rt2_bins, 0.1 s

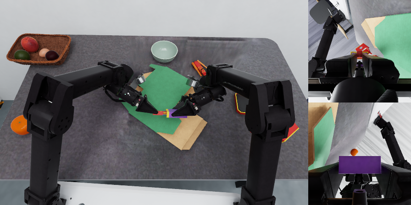R 309 -78 120, -38 87 -32, -66 -1 75, 51. L 311 -7 122, -40 -85 -34, 65 0 -76, 12. Camera -18 5 717, 53 -1 -85, 2 -100 3

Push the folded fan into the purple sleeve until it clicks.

0 128 128 128 128 128 128 226 128 127 128 128 128 128 255
